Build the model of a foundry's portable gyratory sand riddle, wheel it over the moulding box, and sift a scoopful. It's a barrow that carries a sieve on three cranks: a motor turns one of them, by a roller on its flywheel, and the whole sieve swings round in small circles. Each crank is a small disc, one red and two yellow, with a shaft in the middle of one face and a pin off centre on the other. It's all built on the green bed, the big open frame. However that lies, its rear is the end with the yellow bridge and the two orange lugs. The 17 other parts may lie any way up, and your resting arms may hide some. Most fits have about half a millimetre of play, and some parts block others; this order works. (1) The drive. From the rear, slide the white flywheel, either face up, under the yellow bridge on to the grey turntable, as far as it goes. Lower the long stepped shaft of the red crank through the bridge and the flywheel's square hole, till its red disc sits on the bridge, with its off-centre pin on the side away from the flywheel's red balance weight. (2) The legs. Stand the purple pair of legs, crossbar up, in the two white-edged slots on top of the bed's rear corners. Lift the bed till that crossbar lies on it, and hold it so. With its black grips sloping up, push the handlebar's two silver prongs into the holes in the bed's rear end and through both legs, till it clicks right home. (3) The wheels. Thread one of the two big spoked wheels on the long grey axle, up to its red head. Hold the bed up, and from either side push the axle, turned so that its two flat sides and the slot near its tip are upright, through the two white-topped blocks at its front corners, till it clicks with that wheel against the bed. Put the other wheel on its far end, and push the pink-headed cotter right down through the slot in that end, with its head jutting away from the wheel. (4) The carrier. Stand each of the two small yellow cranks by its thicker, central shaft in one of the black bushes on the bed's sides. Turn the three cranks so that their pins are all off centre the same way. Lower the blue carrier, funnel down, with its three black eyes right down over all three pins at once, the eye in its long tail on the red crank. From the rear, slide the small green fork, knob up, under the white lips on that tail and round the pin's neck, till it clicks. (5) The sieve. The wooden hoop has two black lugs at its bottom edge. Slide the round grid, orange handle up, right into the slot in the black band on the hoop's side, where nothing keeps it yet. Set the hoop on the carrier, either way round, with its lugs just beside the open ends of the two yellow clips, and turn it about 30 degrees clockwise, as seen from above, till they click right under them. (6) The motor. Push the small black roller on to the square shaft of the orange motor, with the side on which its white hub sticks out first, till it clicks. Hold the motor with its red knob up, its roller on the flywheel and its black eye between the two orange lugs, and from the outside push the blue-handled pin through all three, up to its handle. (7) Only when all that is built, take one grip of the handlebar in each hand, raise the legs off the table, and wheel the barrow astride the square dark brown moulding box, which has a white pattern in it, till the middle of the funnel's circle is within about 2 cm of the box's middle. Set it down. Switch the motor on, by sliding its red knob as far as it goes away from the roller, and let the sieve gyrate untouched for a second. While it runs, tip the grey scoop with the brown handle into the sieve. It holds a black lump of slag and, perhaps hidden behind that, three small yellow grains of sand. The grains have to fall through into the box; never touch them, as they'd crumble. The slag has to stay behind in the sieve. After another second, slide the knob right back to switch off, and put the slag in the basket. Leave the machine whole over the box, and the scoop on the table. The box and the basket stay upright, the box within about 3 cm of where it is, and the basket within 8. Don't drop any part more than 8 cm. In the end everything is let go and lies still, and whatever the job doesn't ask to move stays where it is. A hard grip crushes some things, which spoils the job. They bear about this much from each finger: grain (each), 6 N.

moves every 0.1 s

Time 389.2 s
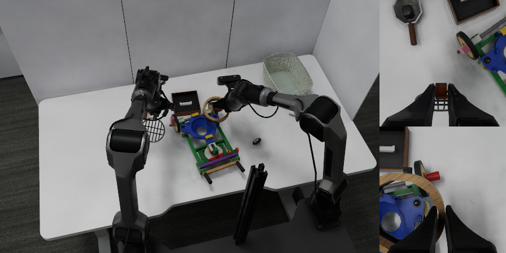C555 R533780469491589544598501518008 L469770456502598520598503480013

L507503508500476488490
L507503508500476488490
L507503509500476488490
L507503508500476488490
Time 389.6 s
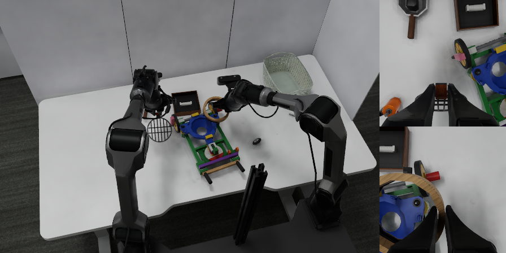C555 R533780469491589544598501518008 L471771456508598520599490506013

L507502509499476488490
L506502509499476488490
L506503509498477488490
L506503508498477488490
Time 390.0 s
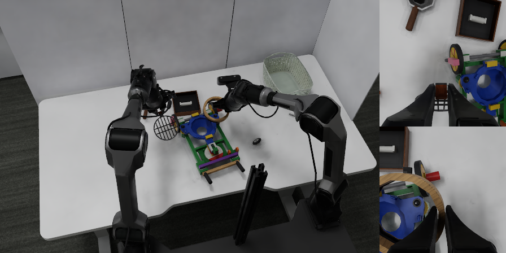C555 R533780469491589544598501518008 L473771457515597520593479531013

L506503508497476488490
L506502508496476488490
L506503508496476488490
L506503508495477489490
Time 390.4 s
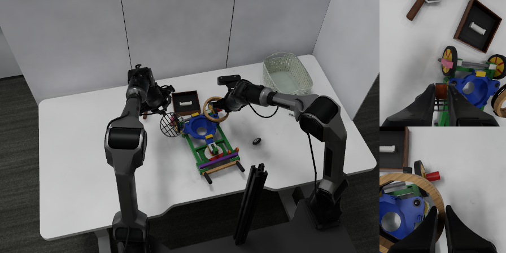C555 R533780469491589544598501518008 L475771459522595520579471554013

L506503507495477489490
L506503507494477488490
L506504506494477488490
L506504506494477488490
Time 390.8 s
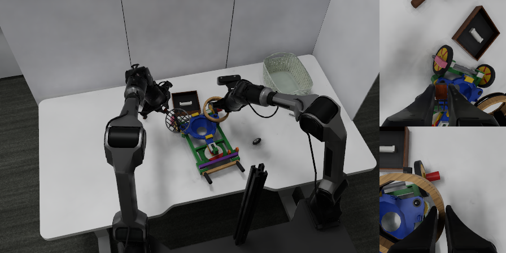C555 R533780469491589544598501518008 L477770460528594520559466573013

L506504505493477488490
L506505506493476488490
L506506506493476489490
L505507506493477489490
